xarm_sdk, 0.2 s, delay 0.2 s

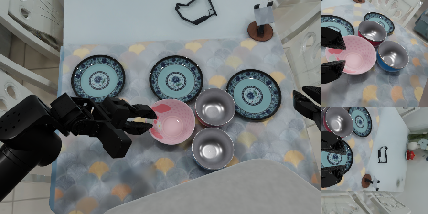R 387 -335 238, 80 21 -56, 28 -96 3, 22. L 381 33 118, 9 -68 -73, -64 52 -56, 22. Camera 146 28 870, 34 -3 -94, -8 -100 0
right.set_servo_cartesian([387.2, -334.8, 237.7, 177.2, -55.6, 18.4])
right.set_gripper_position(204)
left.set_servo_cartesian([381.3, 33.2, 118.4, -142.3, -22.8, -145.7])
left.set_gripper_position(204)

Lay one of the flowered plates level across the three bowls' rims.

right.set_servo_cartesian([387.0, -334.7, 237.7, 177.2, -55.6, 18.4])
right.set_gripper_position(206)
left.set_servo_cartesian([446.1, 42.2, 119.7, -136.2, -14.9, -147.9])
left.set_gripper_position(208)
